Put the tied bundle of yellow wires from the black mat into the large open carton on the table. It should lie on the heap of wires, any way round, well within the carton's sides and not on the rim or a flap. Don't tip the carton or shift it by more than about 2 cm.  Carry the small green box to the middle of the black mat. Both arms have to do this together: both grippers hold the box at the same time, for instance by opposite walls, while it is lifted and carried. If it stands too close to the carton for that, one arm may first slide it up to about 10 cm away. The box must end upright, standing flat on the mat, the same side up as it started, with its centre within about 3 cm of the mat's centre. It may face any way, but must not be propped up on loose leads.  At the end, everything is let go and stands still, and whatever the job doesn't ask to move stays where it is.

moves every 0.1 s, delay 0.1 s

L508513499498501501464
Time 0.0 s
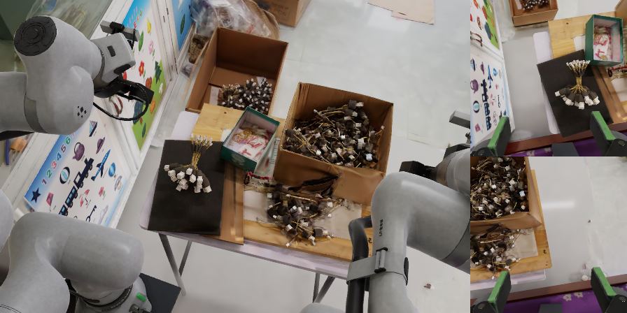C558 R595691357514588546594503465091e532646220 L439692411517589542594498466091e406644267

L515526499496502502464
L517528499496502502467
L523533501495503502478
L528536503495503502488
L532540503494503502500
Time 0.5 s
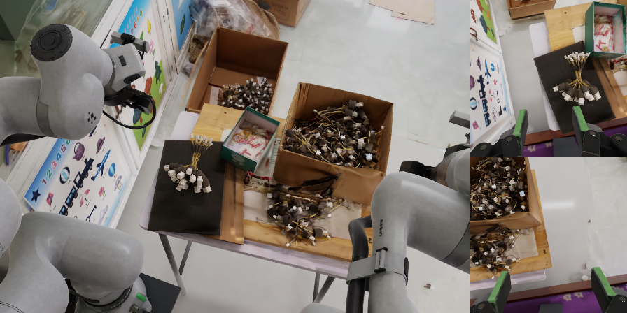C558 R595691357514588546594503465091e532646220 L442700410515591538593500464055e406643269

L527531504495501501500
L527533503495501501500
L528534504495501501500
L531539503494502501500
L527531503495501500500
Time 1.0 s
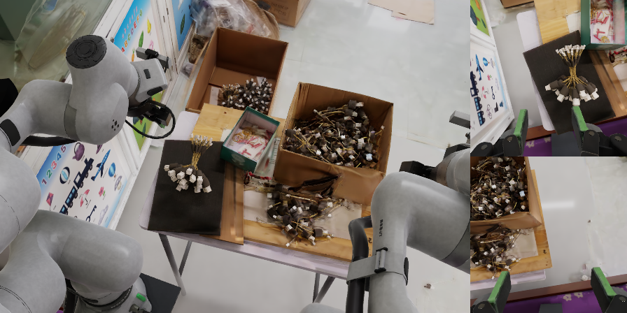C558 R595691357514588546594503465091e532646220 L450712410513594531592501460054e407636276

L527533503495502501500
L528535503495502501500
L531541502494502501500
L527533502495501501500
L525536503495501501500
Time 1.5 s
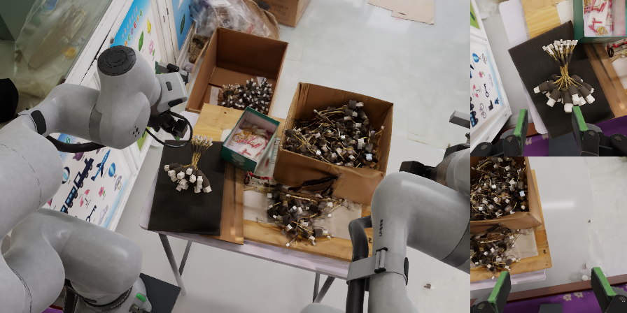C558 R595691357514588546594503465091e532646220 L457725409511596525590501457054e409629287

L524536504495501501500
L524537504495501501500
L523535504495501500500
L520531505496501500500
L517525506497500500500
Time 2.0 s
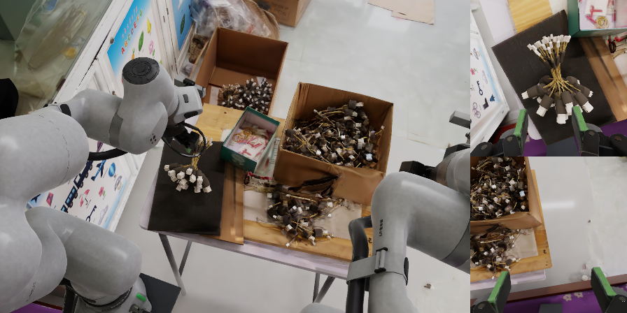C558 R595691357514588546594503465091e532646220 L462737409508598519589501454054e414623300

L515520507
L514516507
L513513507
L512511506499499499500
L512510506
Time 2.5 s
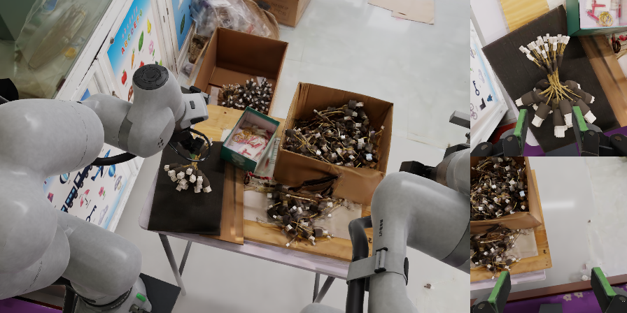C558 R595691357514588546594503465091e532646220 L464745410507598516589501454054e418620308

L512510506
L512510505
L511507504
L510504504
L510502504
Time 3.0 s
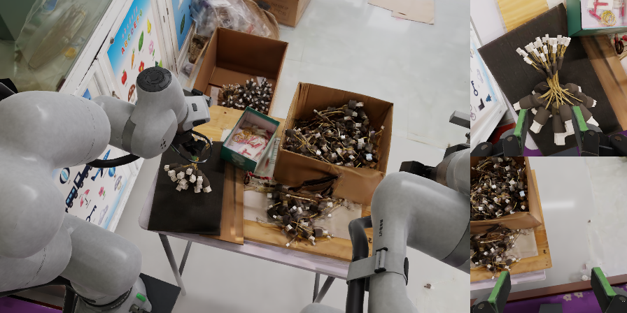C558 R595691357514588546594503465091e532646220 L465748410507599516589501454054e420619312

L510500504
L510500504
L510500503
L510500503
L509500503
L509500503
L509500503
L509500503
L509500503
L509500503
L506501502
L504501501
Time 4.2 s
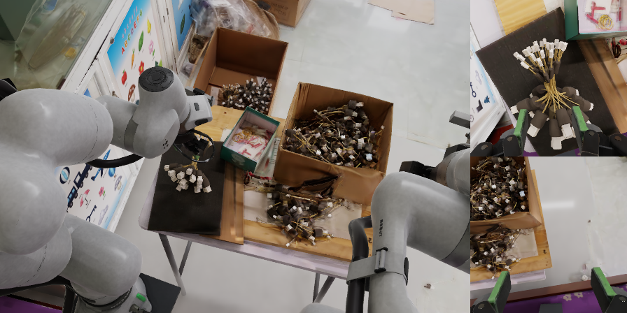C558 R595691357514588546594503465091e532646220 L467748411508598516589501454054e420619313

hold
hold
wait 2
L501512502
L502525504
L502535505
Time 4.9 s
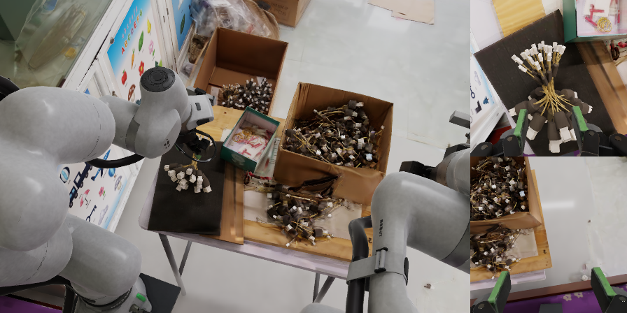C558 R595691357514588546594503465091e532646220 L468749412508598516589500454054e421619316

L502539503
L501537502
L500528502499499501500
L500522502
L499516504
